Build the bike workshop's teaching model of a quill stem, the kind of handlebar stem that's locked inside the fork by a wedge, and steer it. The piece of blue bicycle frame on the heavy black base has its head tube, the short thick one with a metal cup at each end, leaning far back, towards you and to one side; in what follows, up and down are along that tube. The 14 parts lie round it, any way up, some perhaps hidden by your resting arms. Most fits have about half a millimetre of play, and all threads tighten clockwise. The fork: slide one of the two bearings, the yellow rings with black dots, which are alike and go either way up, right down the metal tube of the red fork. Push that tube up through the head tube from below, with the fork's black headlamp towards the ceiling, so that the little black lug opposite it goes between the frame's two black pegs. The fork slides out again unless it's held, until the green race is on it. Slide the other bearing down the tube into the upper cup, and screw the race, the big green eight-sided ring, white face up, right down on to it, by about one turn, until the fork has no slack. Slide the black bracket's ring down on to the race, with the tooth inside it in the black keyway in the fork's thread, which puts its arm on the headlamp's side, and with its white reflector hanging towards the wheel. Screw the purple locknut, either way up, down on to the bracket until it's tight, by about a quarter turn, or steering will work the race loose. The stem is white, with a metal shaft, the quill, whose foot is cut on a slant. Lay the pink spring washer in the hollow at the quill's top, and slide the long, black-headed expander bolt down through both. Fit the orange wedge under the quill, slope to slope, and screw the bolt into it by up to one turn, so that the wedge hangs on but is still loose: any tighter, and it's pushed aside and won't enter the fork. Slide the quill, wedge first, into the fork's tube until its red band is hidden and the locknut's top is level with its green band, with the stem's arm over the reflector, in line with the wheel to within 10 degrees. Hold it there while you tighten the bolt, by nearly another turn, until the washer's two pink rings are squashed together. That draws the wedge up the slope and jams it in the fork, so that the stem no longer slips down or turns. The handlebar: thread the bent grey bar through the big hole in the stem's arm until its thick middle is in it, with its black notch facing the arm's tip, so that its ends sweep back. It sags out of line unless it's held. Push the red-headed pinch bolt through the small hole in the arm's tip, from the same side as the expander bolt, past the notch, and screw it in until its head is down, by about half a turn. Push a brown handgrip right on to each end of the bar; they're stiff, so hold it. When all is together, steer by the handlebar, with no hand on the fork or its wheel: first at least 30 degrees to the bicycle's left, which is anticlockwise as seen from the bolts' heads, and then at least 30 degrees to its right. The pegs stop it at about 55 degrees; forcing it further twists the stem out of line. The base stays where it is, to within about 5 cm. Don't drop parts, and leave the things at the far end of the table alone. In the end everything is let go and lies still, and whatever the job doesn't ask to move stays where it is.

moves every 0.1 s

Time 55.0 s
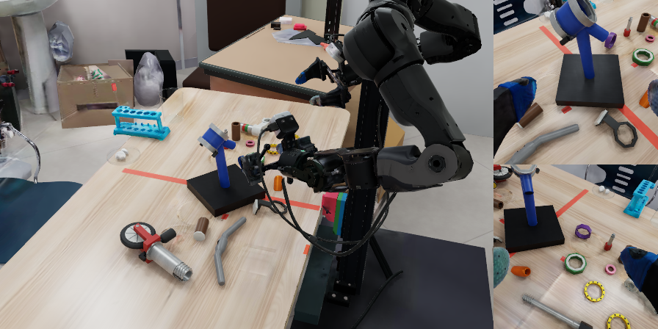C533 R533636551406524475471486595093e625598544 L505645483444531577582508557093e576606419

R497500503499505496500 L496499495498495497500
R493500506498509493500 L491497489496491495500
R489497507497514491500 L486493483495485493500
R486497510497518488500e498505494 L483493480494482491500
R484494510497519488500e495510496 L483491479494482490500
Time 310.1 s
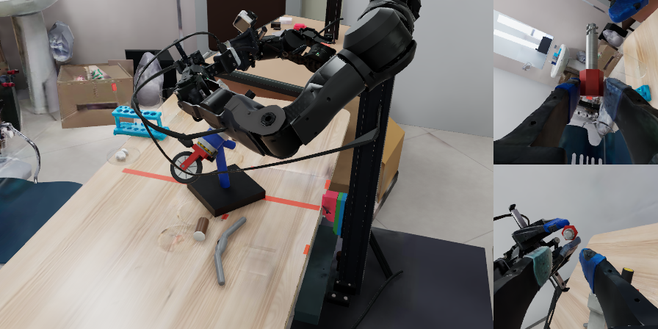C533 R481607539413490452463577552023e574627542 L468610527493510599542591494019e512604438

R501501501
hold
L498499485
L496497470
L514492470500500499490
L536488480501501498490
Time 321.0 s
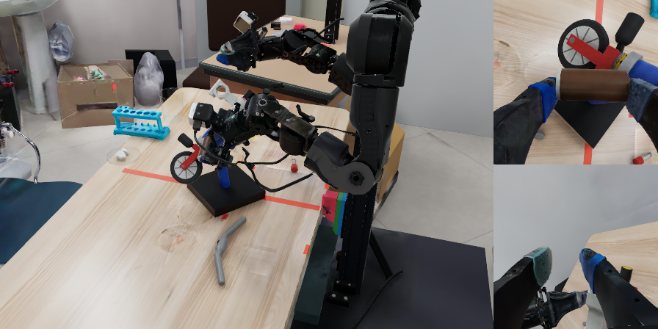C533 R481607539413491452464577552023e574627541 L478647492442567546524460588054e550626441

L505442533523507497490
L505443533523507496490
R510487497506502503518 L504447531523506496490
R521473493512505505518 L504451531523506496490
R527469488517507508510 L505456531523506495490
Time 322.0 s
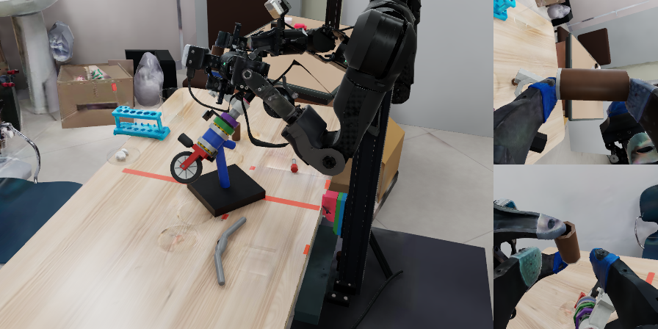C533 R492598528406491468466532588041e589626536 L483607521465523591527410534054e540627460

R493525482510503504500
R494521487506502502500
R497512493e503499507
R499506497e502499510
R500503499
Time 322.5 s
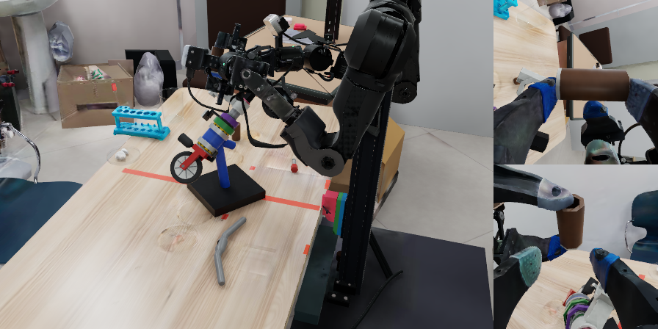C533 R490605524405490469468523592041e591626535 L483607521465524591527410534054e539627459

hold
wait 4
R491499499501498501500
R484498499502496501500
R483498499502496501500
R491500500e490500513
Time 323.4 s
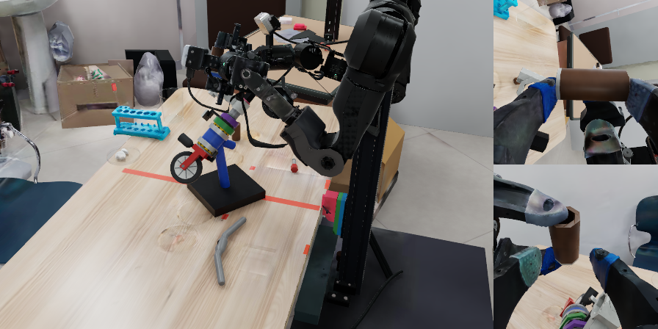C533 R485603524407489466464522591041e585627537 L483607521465524591527410534054e539627458

R494501498e494499512
R493501497
R492499496
R492499497
R493500497
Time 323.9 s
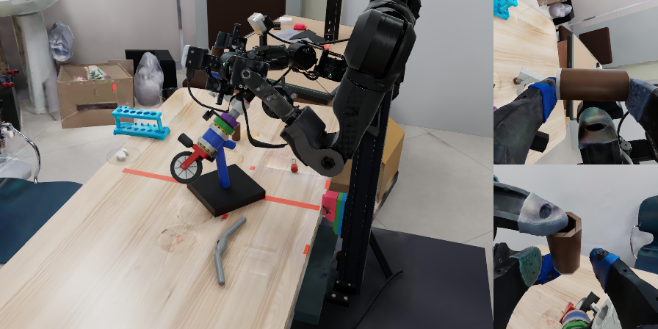C533 R482604522407489465463522590041e581627540 L483607521465524591527410534054e539627458

R496500499
R496500499e496499508
R495500498e495499509
R497501498501499500460
R499501499500499500460
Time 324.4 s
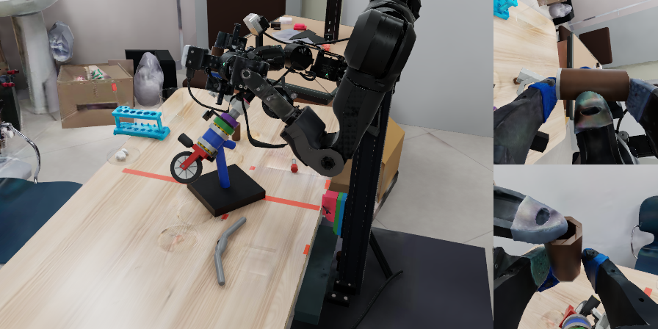C533 R480604521407490465463522590026e579627542 L483607521465524591527410534054e539627458

R500500500500500500474
R500500500500500500477
R500500500500500500477
R500500500500500500477
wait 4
L500500500500500500516
L500500500500500500516
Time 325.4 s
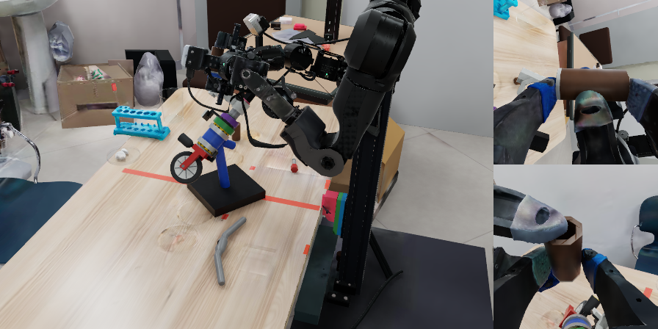C533 R480604521407490464463522590025e579627542 L483607521465524590527410534061e539627458

L502498494500500500514
L504497490
L504498488
L504500490
L503500492
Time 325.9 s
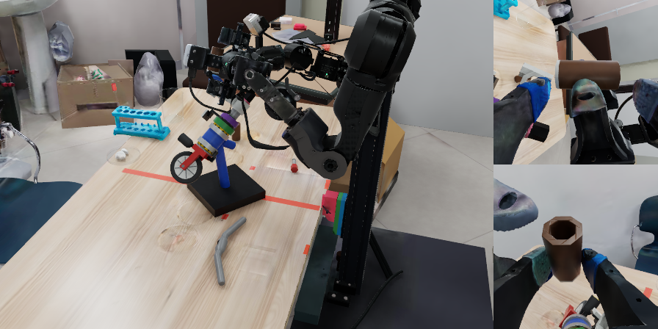C533 R480604521407490464463522590025e579627542 L485605517465523591528410534069e540627456

L503499492
L503500492
L503500492
L502501495
L501501497
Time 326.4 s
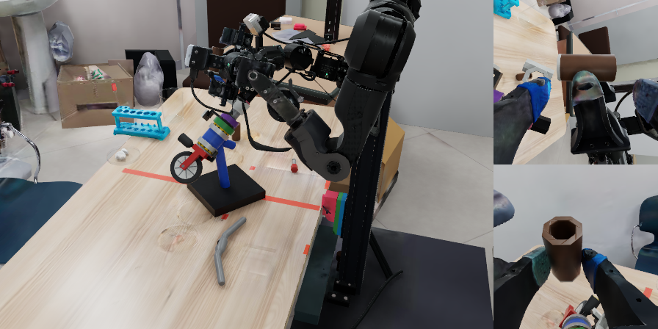C533 R480604521407490464463522590025e579627542 L486605514465523591528410534069e541627455

L501502499
L500502499
L500502499
L500502499
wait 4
R509507508503499494490
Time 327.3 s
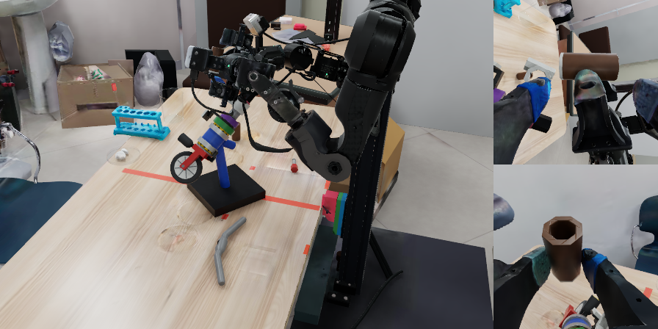C533 R480604522407492464463522590025e580626543 L486605514465524591527410534069e541627455

R518513516507498488490
R529519526511497482490
R536522530513497479490
R538524533514497477490
R538525533514496477490
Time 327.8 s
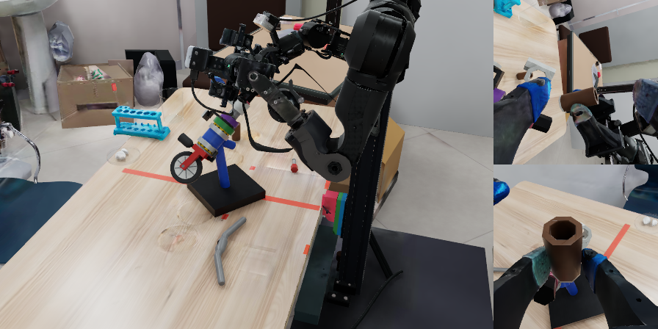C533 R494616534414532460464518592025e590620556 L486605514465524591527410534069e541627455

R538528534514497477490
R538532533514497476490
R538535532514496476490
R538537533514496476490
R539539534513497475490
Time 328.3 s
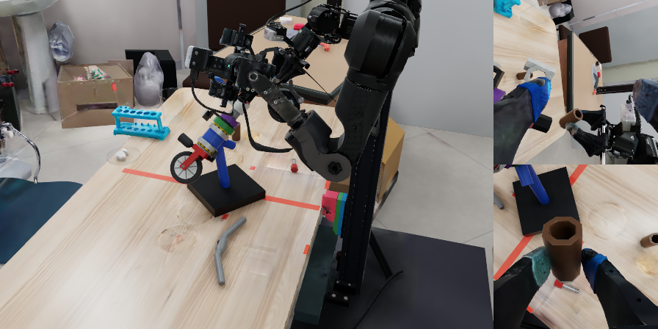C533 R512634550439573468464510593025e598609568 L486605514465524591527410534069e541627455

R540539534513496475490
R539540534513496475490
R539541533513497475490
R538543531512497476490
R537544530512496476490e492490511
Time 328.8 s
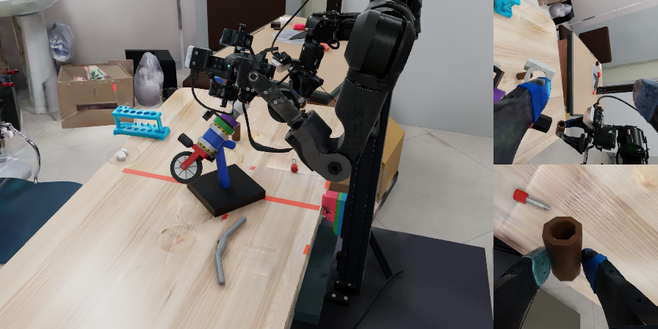C533 R531655566478596485461505592025e598603574 L486605514465524591527410534069e541627455

R536545530512496477490e489495509
R536545531512496477490
R535544528511497478490
R533543525510498479490
R525538519507498484490e484512496
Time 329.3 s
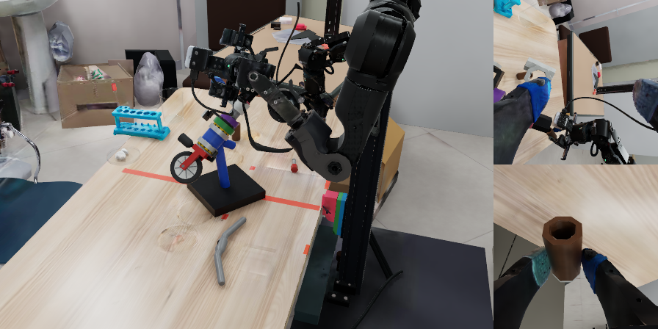C533 R548678580516599505457502590025e592606574 L486605514465524591527410534069e541627455

R517533513505499489490e484509497
R508524507503499495490
R503518501
R500511500
R500508500
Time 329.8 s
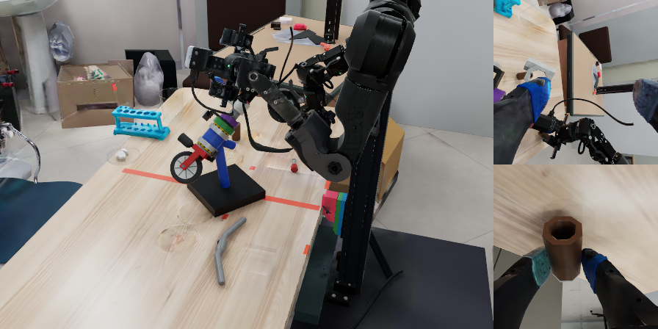C533 R551688583523597509456502590025e587609572 L486605514465524591527410534069e541627455

R499504500
Re497498503
hold
hold
hold
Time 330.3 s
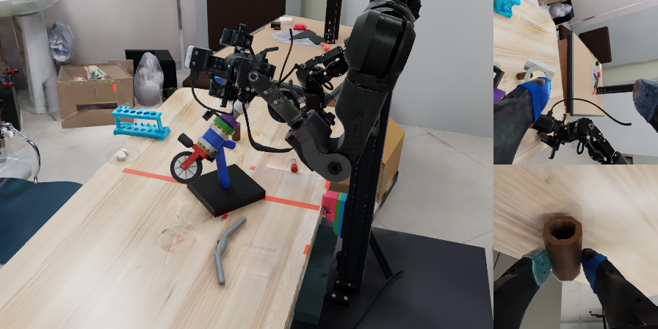C533 R551689582523597509455502590025e586609572 L486605514465524591527410534069e541627455

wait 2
R500502500
R500504500
R500505500
R500505499
R499503499
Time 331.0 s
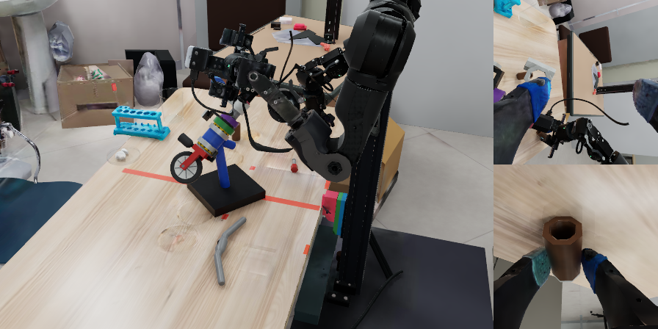C533 R551690583522597509456501590025e586610572 L486605514465524591527410534069e541627455

hold
hold
hold
R500501498
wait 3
R500500499500500500516
R500500499500500500516
R499486499500500500513 L500507493496503502461
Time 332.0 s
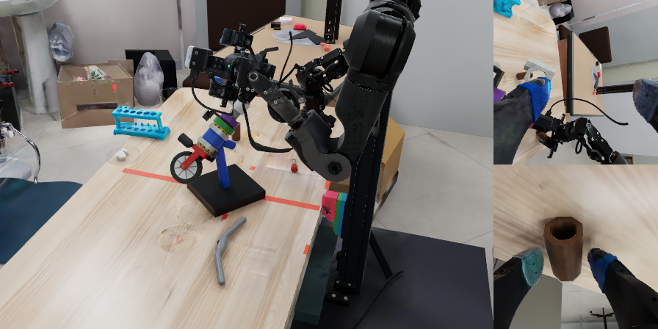C533 R551690582523597509456502590038e586609572 L486606514466524591528411535063e541627453

R497471499 L501515487492506503461
R494470501 L500528477486510505474
R495477501 L500536471482514507493
R499489499e500489508 L498540466479514507500
R500496500e498491507 L499540466479515507500
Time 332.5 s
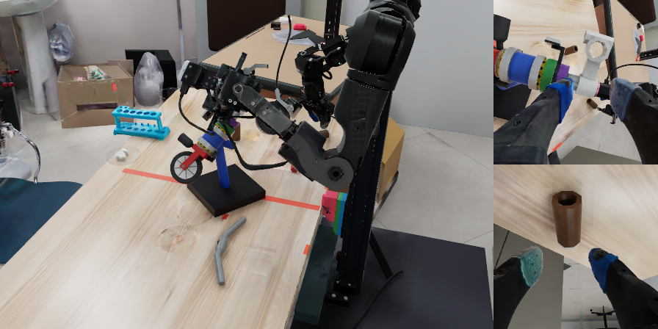C533 R550681582523597509456502590039e588605576 L486620500481547586547427550031e538623441

R500499501 L501540466479515507500
R499499501 L501540466479515507500e494481466
R499499501 L502541467479516507500e493478466
L501542465479516507500
L501541466479516507500
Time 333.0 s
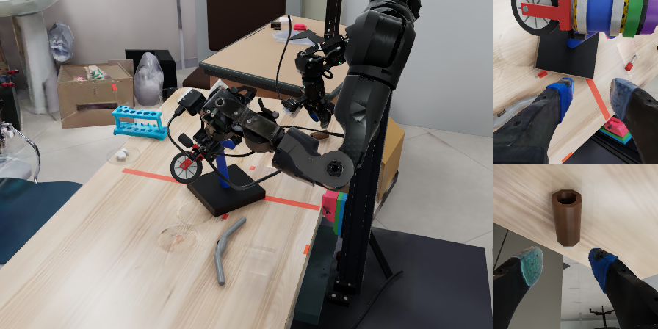C533 R550681582523597509456502590039e587604576 L486638484493571570568452555031e536616427

L500540466479516507500
Re497494505 L501540466479516507500e494481482
Re496494505 L500539466479516508500e493480482
L501539464479516508500
L501538467480516507500
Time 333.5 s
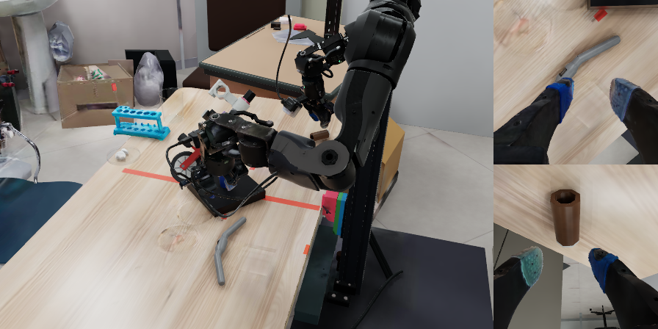C533 R550680582523597509456502590039e586602577 L485659465496593536589487543031e534609421

L501539467480516507500
L502540468480516507500e496493496
L504536473483514505500e495492496
L503529474484512505500
L499519482489508504500
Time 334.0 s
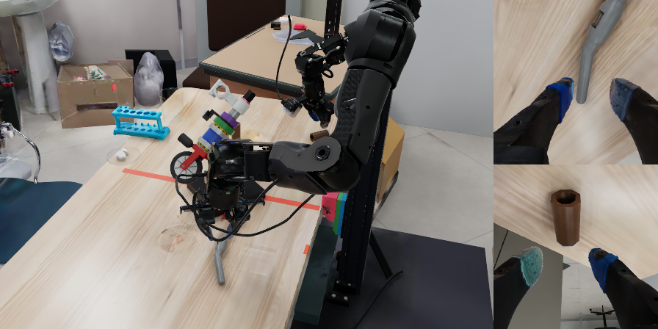C533 R550680582523597509456502590039e586602577 L485674451490599507597508523031e533607420

L501515490493506502500
L501508497497504501500e495496499
Re497496503 L502503502e495495499
Re497496503
L497499502
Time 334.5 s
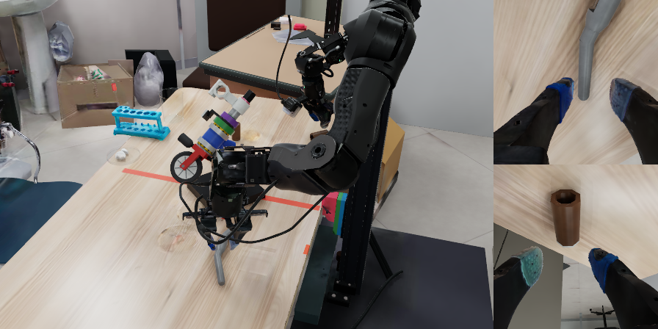C533 R550680582523597509456502590039e586601578 L486678447489599501598510516031e532607419

L498499502
L498499503
L499500502
hold
hold
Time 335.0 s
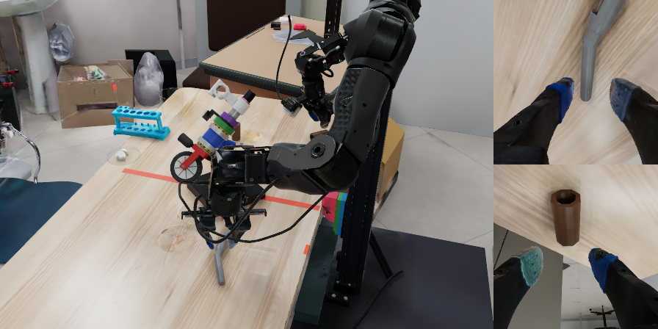C533 R550680582523597509456502590039e586601578 L485678448489599501598511516031e532607420

hold
L498509502
L497515504501501499500
L498517505
L498514502
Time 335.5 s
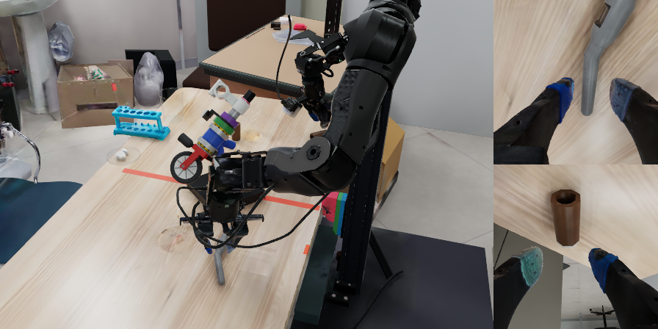C533 R550680582523597509456502590039e586601578 L484682449489599503598510516031e531609422

L499511501e491497503
L500509500e490495501
L498507498
L497507496
L499505498
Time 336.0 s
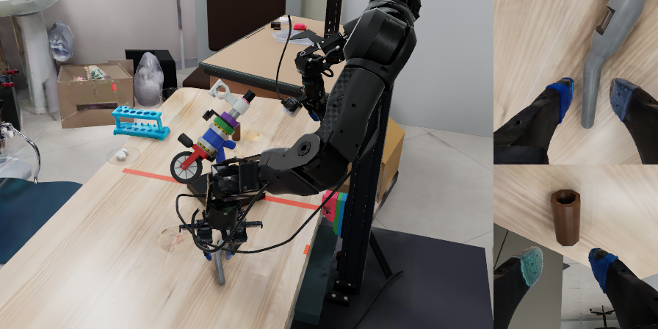C533 R550680582523597509456502590039e586601578 L484687449490599503598510516031e528608424

L500505501
L499506501e494497502
L500505501500501500469e494497501
L500501499500501500469
L499499498500500500483
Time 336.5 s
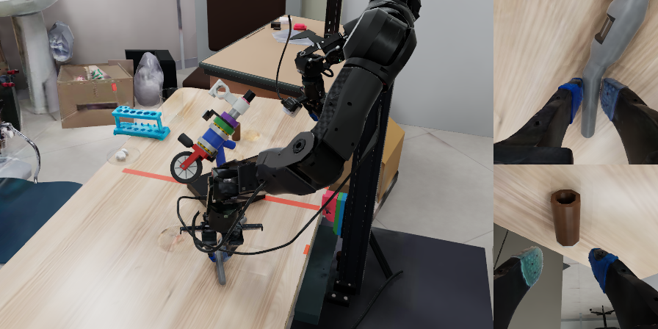C533 R550680582523597509456502590039e586601578 L484689450490599503598510515015e527608425

L499499498500500500486
L499499499500500500486
L499500499500500500486
hold
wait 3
R493492494497500504492 L501484502
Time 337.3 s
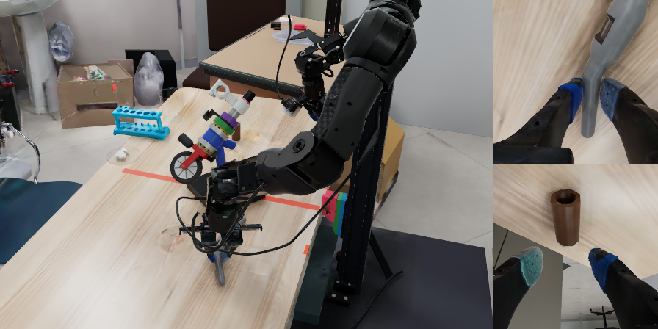C533 R550680582522597508456502590038e586600579 L484688449490599503598509515015e527607424

R487484488494501509492 L501469504502500500490
R479474483491501514495 L503454514510500500490
R476469479489500517500 L507447522515500499490
R473467477488500519500 L509444528518500498490
R474467477488500518500 L512445531519500498490
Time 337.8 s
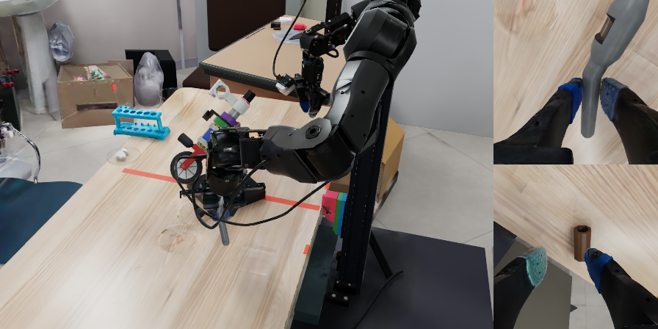C533 R538665572495599490457507590032e591591582 L486664459492596525598503519015e529597415

R474467477488501518500 L511446532520500498490
R473466477488501518500 L511447533521500498490
R473465476487500519500 L507450537522499498490
R472463474487500520500 L506451541523499498490
R472463474487500520500 L503453545524498499490
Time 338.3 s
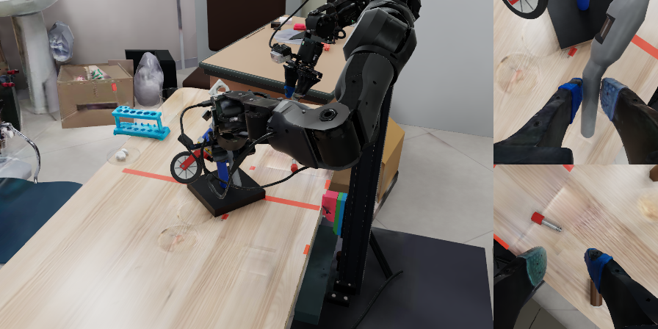C533 R525649561464588470456512589032e593580584 L490643475496582557598491520015e531589410

R472462472486500520500 L502454547525498499490
R471461473486501520500 L503455548525499498490
R471461473486501521500 L503455550526499497490
R470461472485501521500 L501459553526499497490
R470460472485501521500 L499462555526499497490
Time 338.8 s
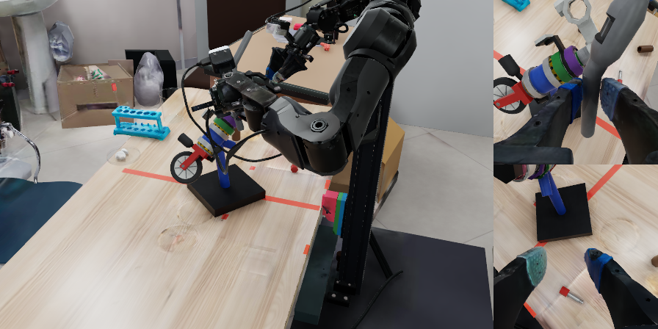C533 R509627547433556450452519586032e593579584 L491620502496547588596479516015e527596416

R469458471485501522500 L498467558527499497490
R468457472485501523500e496545490 L495471559527498497490
R478470480489500516500e496539489 L495478553523498497490
R488483489493500509500 L496482546520499496490
R495495495498500503500 L497487533514499497490
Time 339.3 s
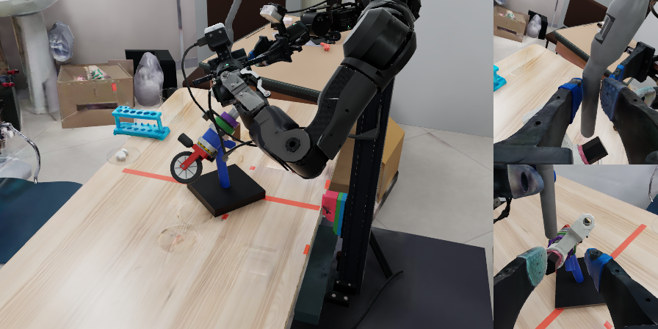C533 R499612537422525443447521582032e592593581 L489608528494508599595470508015e522611432

R498497498 L498492523510500498490
L499496512505500499490e502510514
L501499505e503507508
L501498501
L502500501
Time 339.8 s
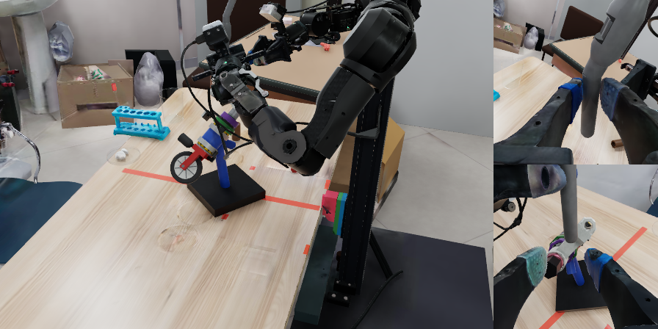C533 R499611537422525443447521582032e592594581 L487607532494503600595468507015e522614438

L502500501
L502500501
hold
hold
R492502497502500500500
R486503494503501499500
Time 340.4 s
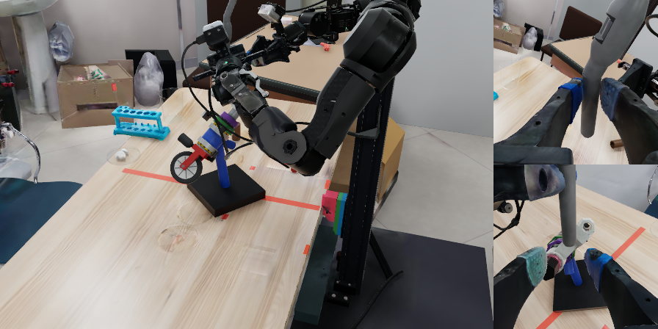C533 R498611537422526444447519583032e591595580 L488607532494502600594468506015e522614438

R486502492
R492500495
R494502496
R493503496
R493504494
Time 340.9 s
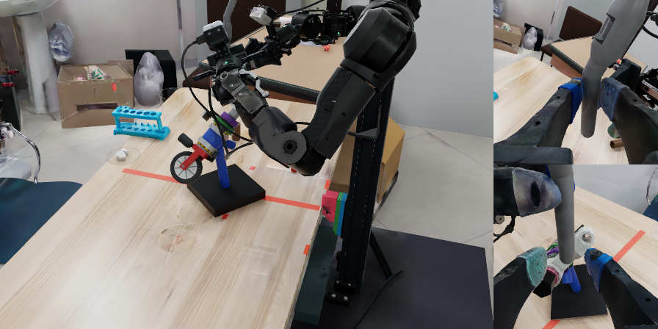C533 R493612534421527445448519583032e586601578 L488607532494502600594468506015e522614438

R494503495
R494503495
R494502496
R495503496
R498502498501500500469
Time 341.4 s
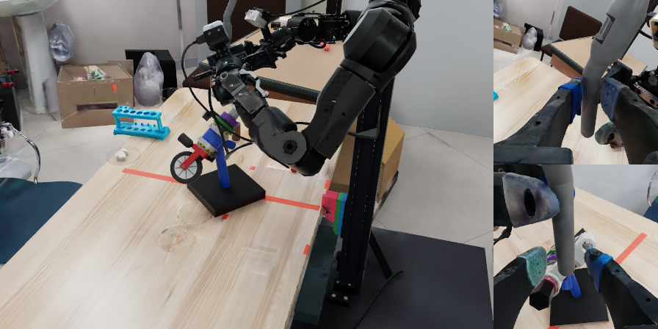C533 R490613532421526445448519583032e583604577 L488607532494502600595468506015e522614438

R499501499501500500469
R500500499500500500483
R500501499500500500487
R500501500500500500487
R500501500500500500487
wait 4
L501500500500500500516
L501500500500500500516
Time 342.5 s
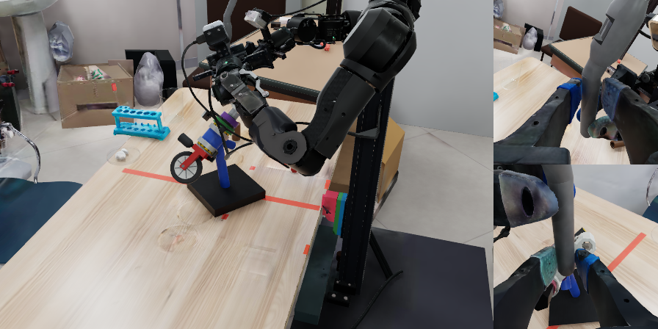C533 R490614532421527445448518583015e583604577 L488607532494502600595468506022e522614438

L501500494500500500513
L500501489
L499500487
L499500489
L499500490
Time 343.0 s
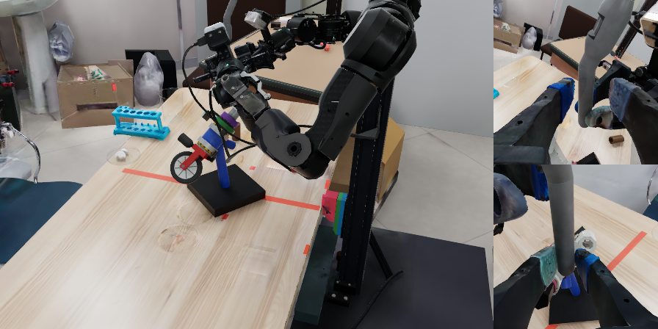C533 R490614532421528445448518583015e583604577 L489607529495502600595468506029e523613435

L499500491
L498500491e506501496
L499500491e506502496
L499500494
L500500497
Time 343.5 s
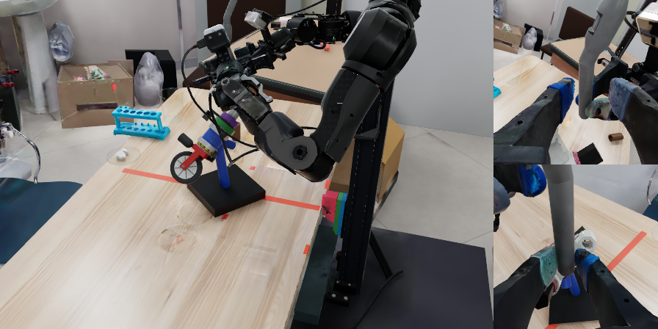C533 R490614532421528445448518583015e583604577 L489606525494502600595468506029e525614433

L499501498
L499501498
L499501498
hold
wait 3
R496502504506500500490 L496511489500499502500
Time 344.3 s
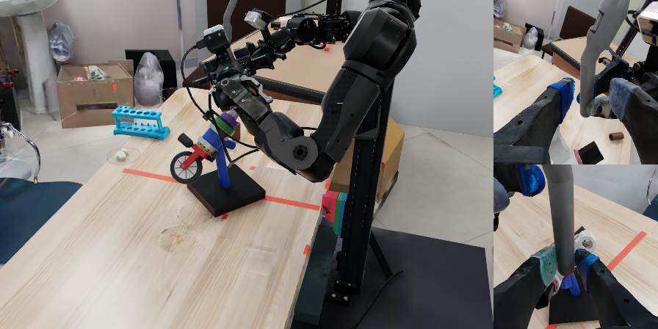C533 R490614532421528445448517584015e582604577 L489607524495501600595469505029e526613432

R493503509511500501490 L491521479500498503500
R487504515519501502490 L484521478497493510500
R484507519524501502490 L483511484497489517500
R482506520525501503490 L486497491498488521500
R482506521526501503490 L488492496498488522500e504498495
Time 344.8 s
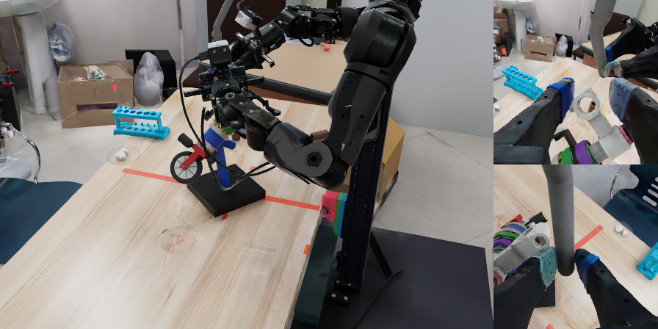C533 R483617540419543460450483585015e576603577 L482611516479502598598495521029e531614428

R483506520526501502490 L487489498498488524500e502498496
R483506521526501502490 L489490499497488524500
R482506521526501503490 L491491500499490520500
R482506521526501503490 L493492500500492516500
R485506517522501502490 L496496501500495508500
